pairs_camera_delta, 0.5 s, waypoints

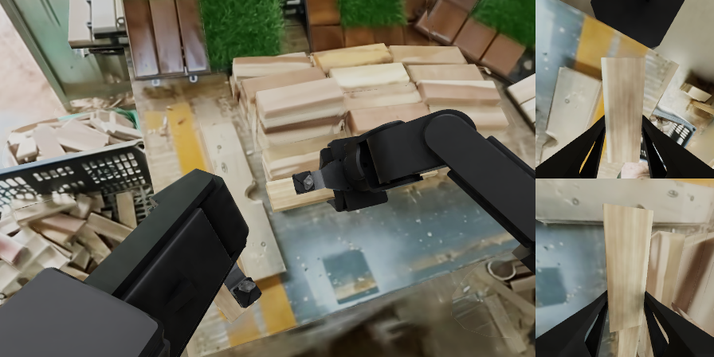R 101 10 589, -32 23 92, -24 -96 15, 49. L -84 129 526, 1 59 81, -75 54 -38, 47. Camera 583, 12 -44 -89

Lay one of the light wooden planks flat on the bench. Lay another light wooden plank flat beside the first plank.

R: position x=+0 y=+2 z=+0 rotation rx=-0.2 ry=-0.5 rz=+0.2 grip=-14 | L: position x=-1 y=-4 z=-3 rotation rx=+0.8 ry=+0.1 rz=-0.8 grip=-13
